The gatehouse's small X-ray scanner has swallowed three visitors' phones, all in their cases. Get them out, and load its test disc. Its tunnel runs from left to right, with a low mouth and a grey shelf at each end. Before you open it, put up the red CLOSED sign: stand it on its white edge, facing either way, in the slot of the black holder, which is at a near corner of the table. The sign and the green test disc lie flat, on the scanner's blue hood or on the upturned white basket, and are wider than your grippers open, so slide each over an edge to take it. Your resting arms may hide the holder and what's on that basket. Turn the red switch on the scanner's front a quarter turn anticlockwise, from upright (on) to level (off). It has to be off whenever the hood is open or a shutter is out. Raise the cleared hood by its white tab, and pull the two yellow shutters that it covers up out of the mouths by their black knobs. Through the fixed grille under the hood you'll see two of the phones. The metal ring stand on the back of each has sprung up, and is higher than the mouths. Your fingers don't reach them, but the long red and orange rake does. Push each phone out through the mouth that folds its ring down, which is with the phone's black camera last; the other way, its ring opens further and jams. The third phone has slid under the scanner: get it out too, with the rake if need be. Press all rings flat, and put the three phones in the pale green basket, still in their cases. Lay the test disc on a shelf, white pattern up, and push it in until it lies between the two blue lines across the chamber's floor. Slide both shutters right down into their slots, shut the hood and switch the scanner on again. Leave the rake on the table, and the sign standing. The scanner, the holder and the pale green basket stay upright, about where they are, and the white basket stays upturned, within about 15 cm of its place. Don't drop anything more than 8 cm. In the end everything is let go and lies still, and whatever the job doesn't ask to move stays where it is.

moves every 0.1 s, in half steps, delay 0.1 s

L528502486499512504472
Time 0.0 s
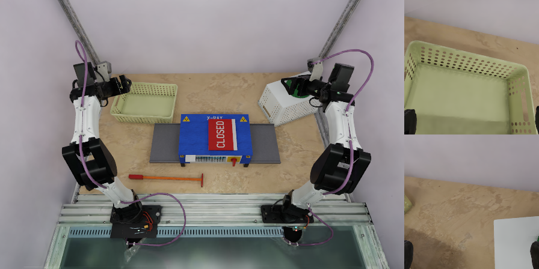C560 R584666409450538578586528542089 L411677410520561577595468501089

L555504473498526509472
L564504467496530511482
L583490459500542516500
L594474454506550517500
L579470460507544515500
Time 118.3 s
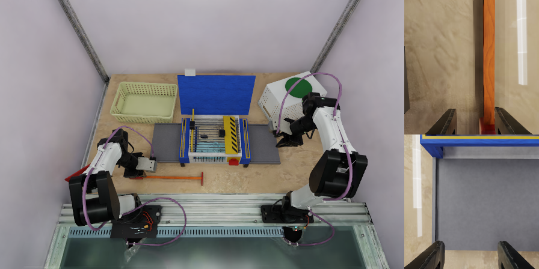C560 R572702356455589501501499600039 L435730332532595497497498400028

L494484508505502503500
L494484510505502503500
L494488510505502503500
L495494507
hold
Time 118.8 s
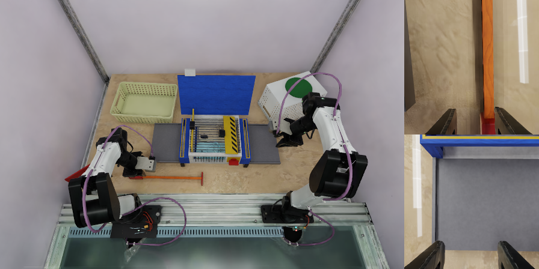C560 R572702356455589501501499600039 L435728332531595498495500400028

hold
hold
hold
L479476488499504504513
L457450475497508507513
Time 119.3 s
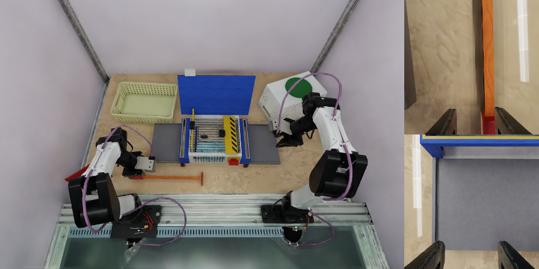C560 R572702356455589501501499600039 L434728332531595498495500400030

L450448476497504507508
L458460477497504505500
L472482476493504504500
L480490482492502502500
L483492489
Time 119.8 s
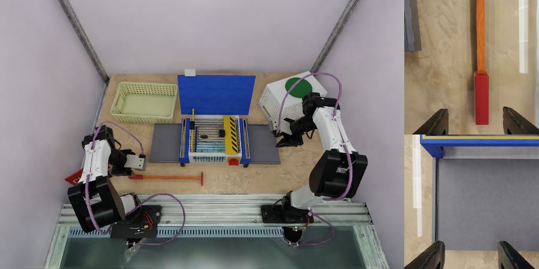C560 R572702356455589501501499600039 L426720331527596500496501400040

L484494493496498501500
L486496493
L486496493496498501500
L487496495
L491498496
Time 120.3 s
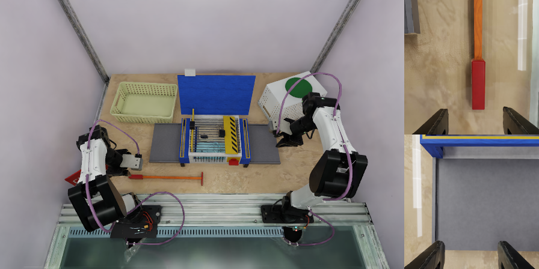C560 R572702356455589501501499600039 L422719331525597500498500400040

L497500497
L501502496
L501502496
L501504496
L502504498
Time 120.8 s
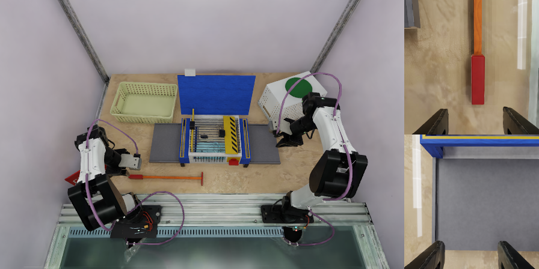C560 R572702356455589501501499600039 L421718330525597499498500400040

hold
hold
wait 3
L496530501502496502500
L491556504504494501500
L489566507505494503500
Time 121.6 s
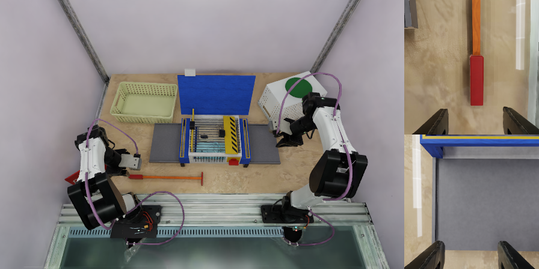C560 R572702356455589501501499600039 L421720330526597498498499400040

L490570508505494503500
L491562514509496504500
L492558512509496504500
L492544510507496503500
L494536510505498503500
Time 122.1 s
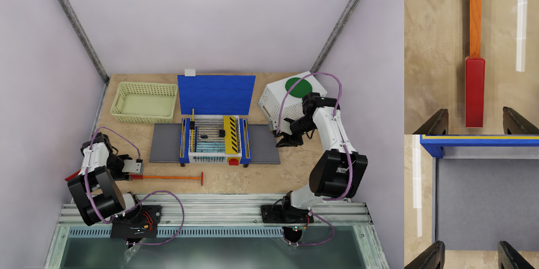C560 R572702356455589501501499600039 L421730329525597499500498400040

L497532505
L500532500502498500500
L501532496
L502530498500498500500
L503530495
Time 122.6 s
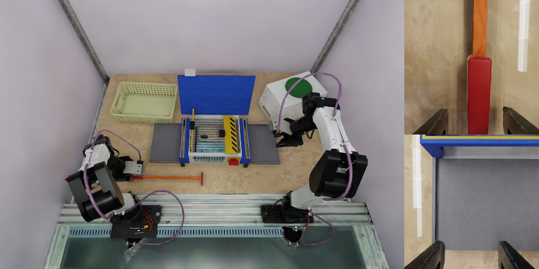C560 R572702356455589501501499600039 L420735330525597499501499400040

L503528497500498500500
L503522497
L502516498
L502512498
L502512498
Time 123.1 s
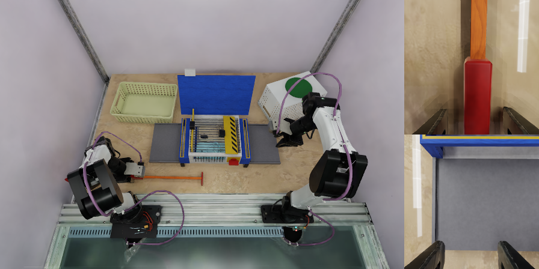C560 R572702356455589501501499600039 L420737329525597499501498400040

L503512497
L503510497
L502508498
L502508498
L502508498
L502508498
L502508498
L502508498
L502508498
L502508498
L502508498
L502508498
L503508497500498498460
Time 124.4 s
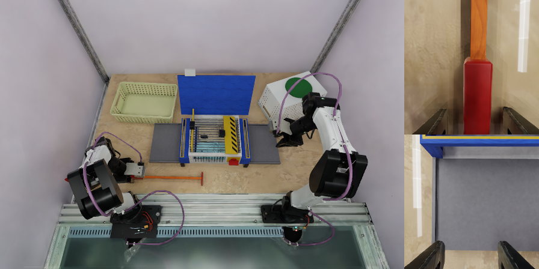C560 R572702356455589501501499600039 L420738329525597499501499400040

L503508497500498498460
L505508493498498498478
L504506491498500498486
L504506491498500498486
L504506491498500498486
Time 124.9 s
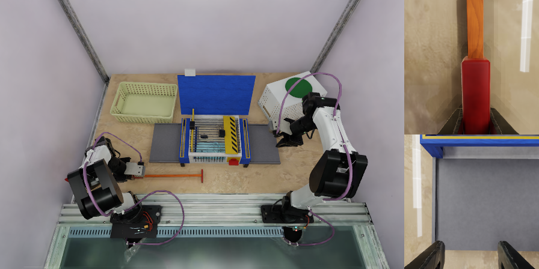C560 R572702356455589501501499600039 L420738330525597500501500400016

L512486479491500496490
L517466465484498493490
L514440462480494494490
L507416468483490498490
L523392485488492511490
L547382489491494523490
L574398475491496525490
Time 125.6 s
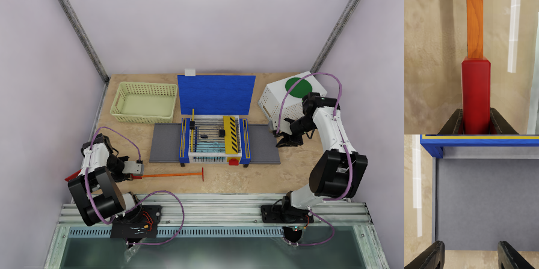C560 R572702356455589501501499600039 L422728327524597494503493400016

L580418462491490523490
L573438451488480521490
L568448448492474520490
L567450450498468517490
L565452451502464516490
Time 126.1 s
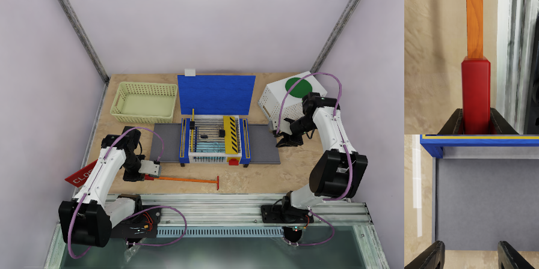C560 R572702356455589501501499600039 L438716321509599491499491400016

L544460466503464512490
L543462464504462507490
L544466457503458505490
L558462446505462503490
L548464458506464501490
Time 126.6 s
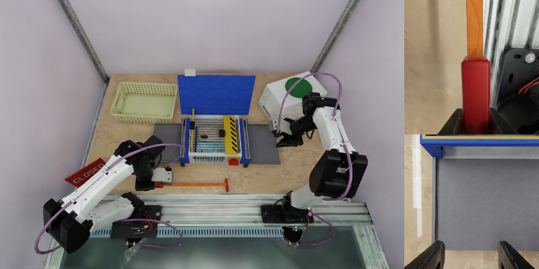C560 R572702356455589501501499600039 L449712311502600491510491401016

L543464455504458501490
L544466451502454500490
L548464440502456500490
L549462434498450500490
L547460428496446501490
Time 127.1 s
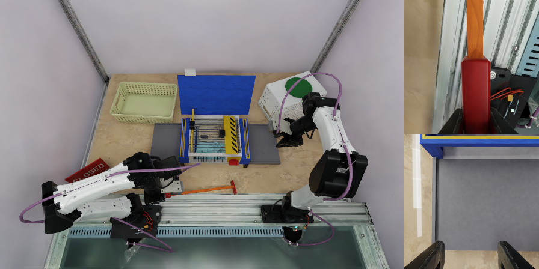C560 R572702356455589501501499600039 L457708299500600492523493403016

L544462431496444499490
L543460425494446499490
L540458421492448500490
L543454417492450500490
L532464440493460497490
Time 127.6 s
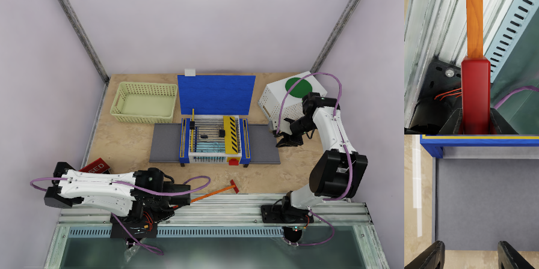C560 R572702356455589501501499600039 L464704285497600491544493410016

L529464438494462499490
L528462432494464499490
L536454414491466498490
L529462430491472498490
L527464430491468498490
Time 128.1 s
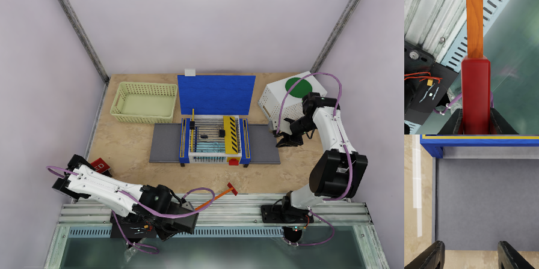C560 R572702356455589501501499600039 L468700272495599489558494419016

L530462426493468497490
L535458408491468498490
L528464426491472498490
L530468426493470497490
L533468421493470497490
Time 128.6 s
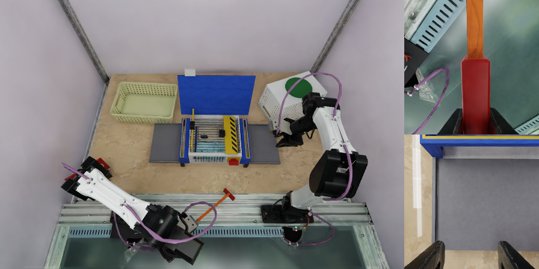C560 R572702356455589501501499600039 L471697259493599487570496428016

L538466405493470497490
L531472427493474497490
L540478432495470497490
L550480431497466495490
L551482433499470494490
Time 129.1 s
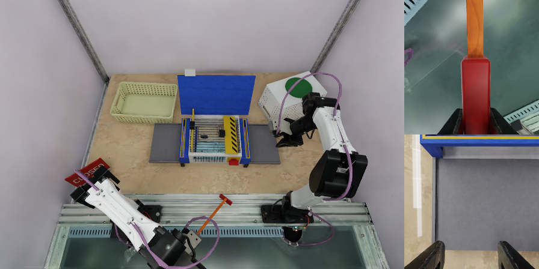C560 R572702356455589501501499600039 L476695246492599487580498439016

L564492447501466494490
L578498462504460491490
L568494476502466489490
L576500493505466487490
L584504510505464485490
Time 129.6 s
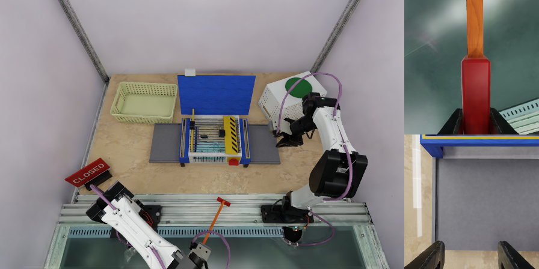C560 R572702356455589501501499600039 L486698237493599489589502455016

L587502513507466484490
L589508523507466486490
L589512529507468486490
L586512538507468486490
L588516546509470484490
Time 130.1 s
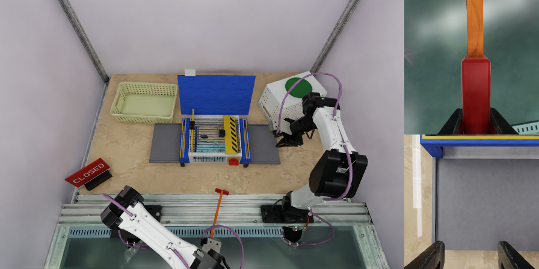C560 R572702356455589501501499600039 L498704242496600494597503475016

L585518549509472484490
L583518549508476482490
L568512540507480484490
L553516537505486487490
L536516533506490490490
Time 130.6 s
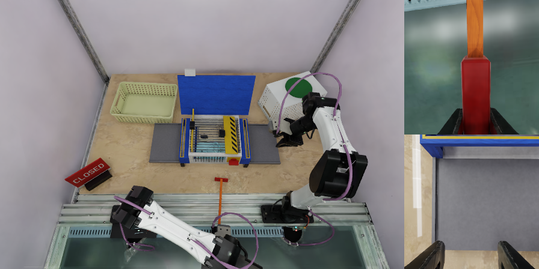C560 R572702356455589501501499600039 L510710251499600498600501491016

L528520533506492492490
L521520530507492494490
L520516526505494495490
L519512522505494495490
L519508520505496493490
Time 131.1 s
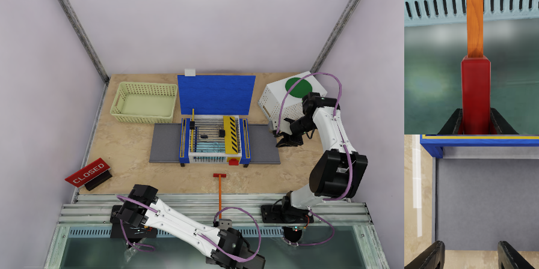C560 R572702356455589501501499600039 L513715256499600500600501496016

L517508519505496495490
L515508519505496495490
L517508519505496495490
L514506517505498495490
L513500513505500495490
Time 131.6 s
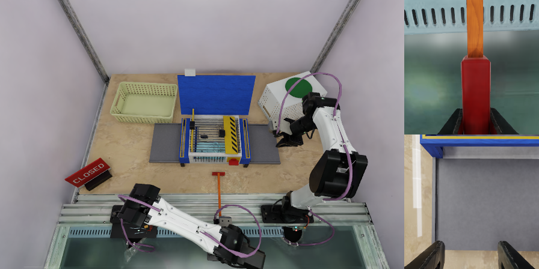C560 R572702356455589501501499600039 L513717258499600501600501499016

L512496510505500495490
L512494508505500495490
L512494508505500495490
L512494508505500495490
L512494506503500493490
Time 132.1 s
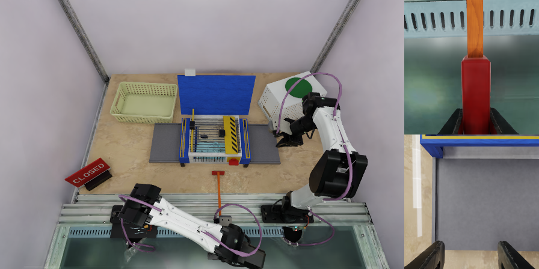C560 R572702356455589501501499600039 L514718259499600502600501499016

L511494502
L508494500
L506494501
L504494499
L502494500
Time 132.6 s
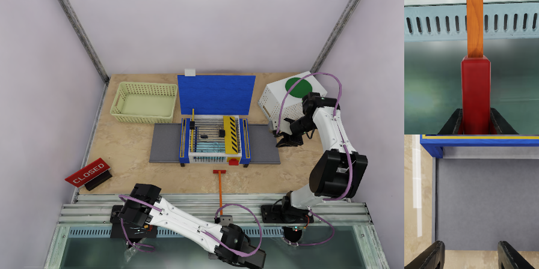C560 R572702356455589501501499600039 L515718260501600503600499500016

L502494498
L502494498
L502494498
L502494498
L502494498
L502494498
L502494498
L500496500
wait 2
L504518520510502498490
L513538540521502493490
L509554559530502495490
L500568572535500500490
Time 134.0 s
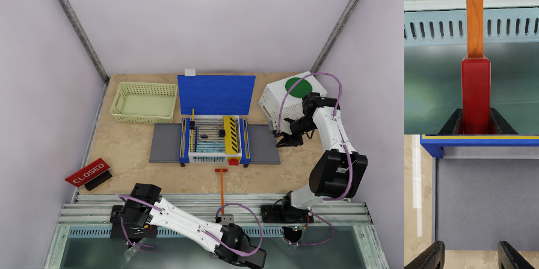C560 R572702356455589501501499600039 L516719262504600507600496499016

L496566566533504503490
L495566559530508506490
L495556587530508506490
L495544604524506507490
L495530585520504506490
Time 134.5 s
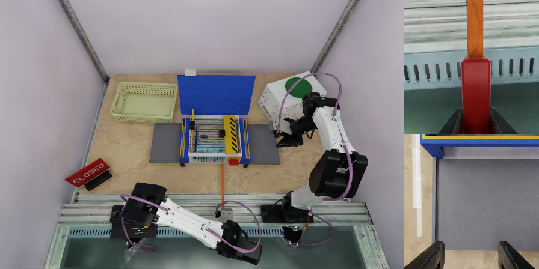C560 R572702356455589501501499600039 L516727271504598518600496497016

L497520585515506505490
L495512585511506504490
L491510570511508504490
L491506580509506502490
L492504582509506502490
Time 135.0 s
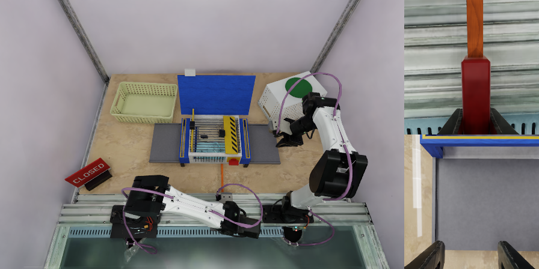C560 R572702356455589501501499600039 L517730286502598522600498498016

L490504564509506502490
L492504576509506502490
L492504582509506502490
L490504566509506502490
L488504576509500502490
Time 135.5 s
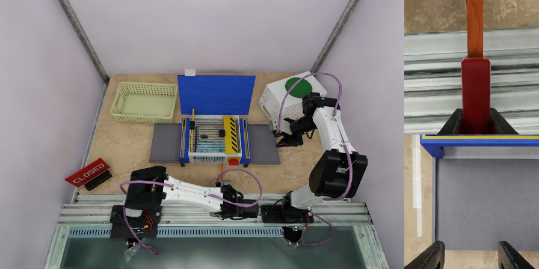C560 R572702356455589501501499600039 L516730299502598522600499498016

L487504581509498502490
L488502564509498502490
L490502545509500502490
L492502520509502502490
L494516510502504502490
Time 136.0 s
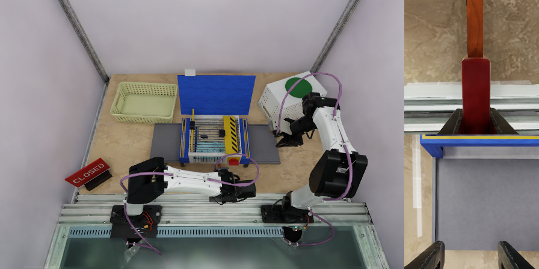C560 R572702356455589501501499600040 L516730310501598522600499501016

L494528510496504501490
L494528510
L491526504
L492520500
L491520496
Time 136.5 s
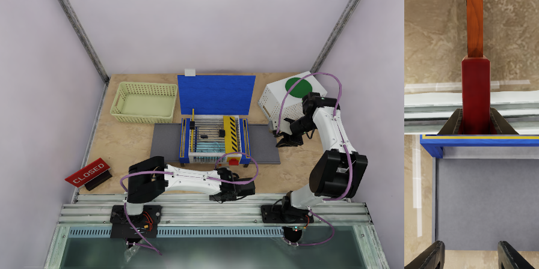C560 R572701356455589501501499600040 L516731311502598521600498500016

L488518472497498505490
L484518446495494505490
L484514428495494505490
L483510414495494505490
L480506412494494508490
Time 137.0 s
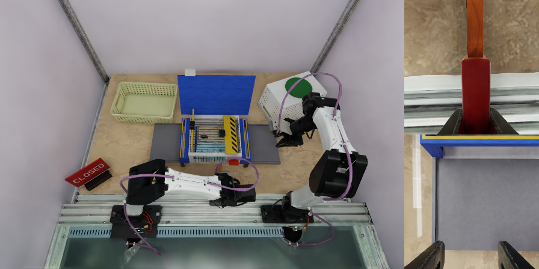C560 R572701356455589501501499600040 L517732305503598520600497499016

L474502414494492508490
L474494412492492508490
L478488404489492507490
L482480400487492507490
L486474394485492505490
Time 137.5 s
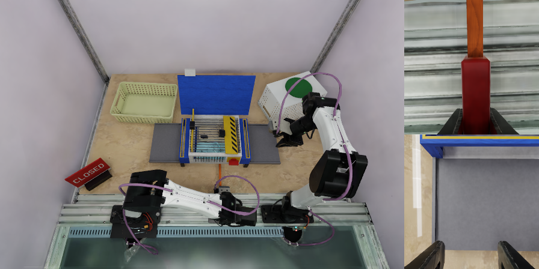C560 R572701356455589501501499600040 L515731289502598519600499499016

L491472395485494505490
L491472397485496505490
L489476406485496505490
L487482417485496507490
L484490430488494509490
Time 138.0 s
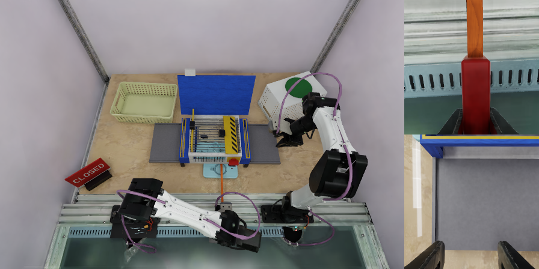C560 R572701356455589501501499600040 L516724272504599511600496498016

L485498452492494510490
L486502456492496510490
L487504460494496512490
L489504459494498510490
L489504459494498510490
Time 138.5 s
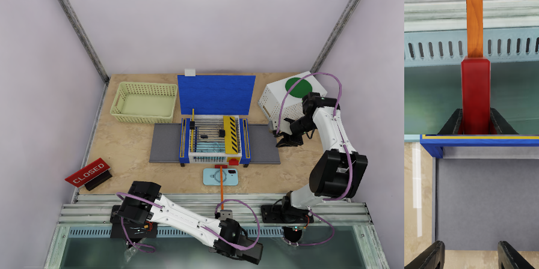C560 R572701356455589501501499600040 L516721265505600508600495499016

L490506463494498508490
L492506465494498508490
L492506465494498508490
L492506463494500508490
L493508467494500508490
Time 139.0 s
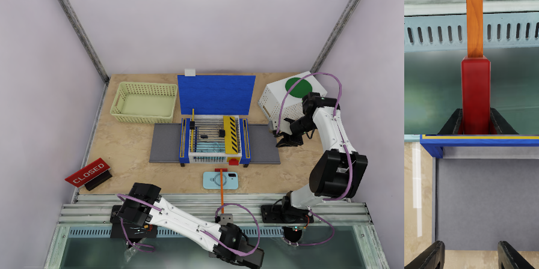C560 R572701356455589501501499600040 L516720261505600506600495499016

L492510473495500507490
L493512477495498507490
L493512479495498507490
L493512479495500507490
L493512479495498507490
L492512481495500507490
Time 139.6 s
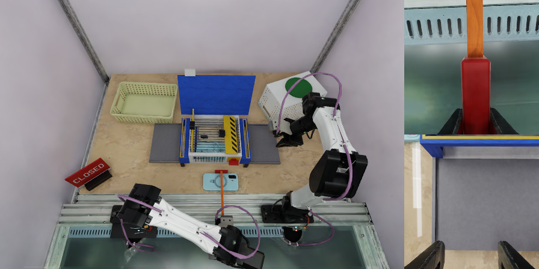C560 R572701356455589501501499600040 L516720260504600506600496499016

L493508485495500507490
L494502491495498505490
L496500493
L495500495
L497502495
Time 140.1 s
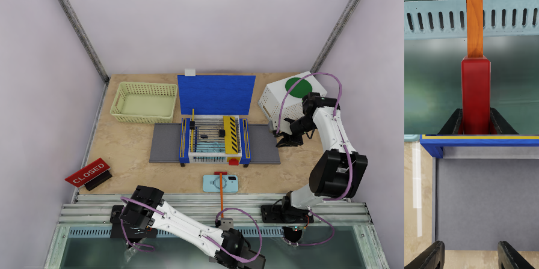C560 R572701356455589501501499600040 L515721258502600505600498499016

L497502497
hold
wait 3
L490484508503500503490
L482466518504500507490
L479446515504498509490
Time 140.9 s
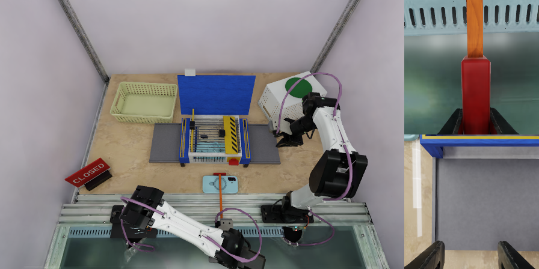C560 R572701356455589501501499600040 L515720257501600503600499499016

L479432515506498507490
L487422505509502502490
L493420495510506500490
L476406483510520490490
L454402478509532484490
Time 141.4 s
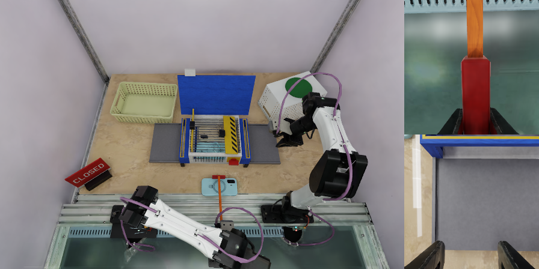C560 R572701356455589501501499600040 L514707252500600497600500499016

L424410490509544484490
L413402503505552476490
L414410528504556472490
L416432546508558474490
L432454562511560477490
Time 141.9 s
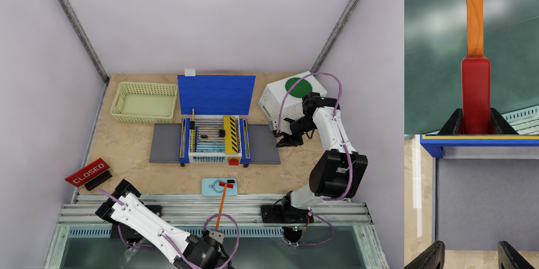C560 R572701356455589501501499600040 L500691245508599490596490474016

L446466570513562477490
L460474585515562474490
L466476596516564472490
L478478610518562471490
L485480614522562470490
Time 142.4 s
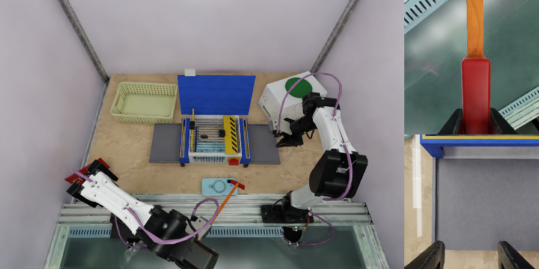C560 R572701356455589501501499600040 L487684254514598485581480445016

L492490592521550477490
L490496592524550478490
L489500595526550480490
L489500597526546480490
L484498604528544477490
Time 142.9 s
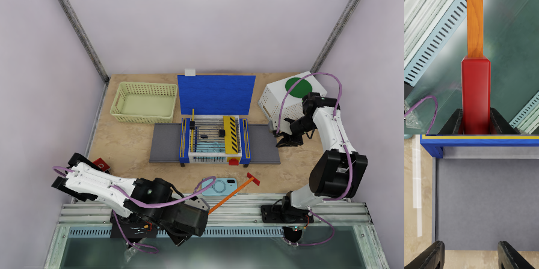C560 R572701356455589501501499600040 L484681270520597484563474426016

L481498605530546479490
L478502610531546481490
L484502586527538484490
L482504582529540485490
L476506583533540484490
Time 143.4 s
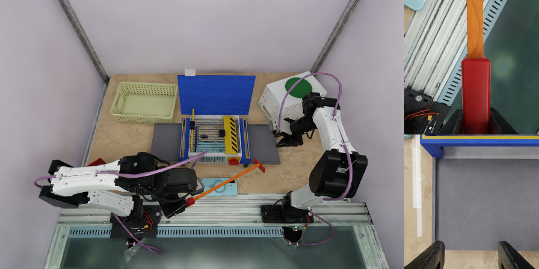C560 R572701356455589501501499600040 L481680286528595487547475415016

L469506599535540484490
L474504584534534486490
L471504580534532488490
L467506579537532490490
L458508594539526489490
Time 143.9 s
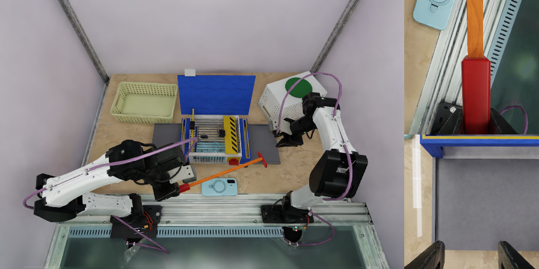C560 R572701356455589501501499600040 L476679299534594492533480408016

L464506578535524492490
L459506573534522494490
L455508572532518497490
L443510585533510499490
L452506568531510499490
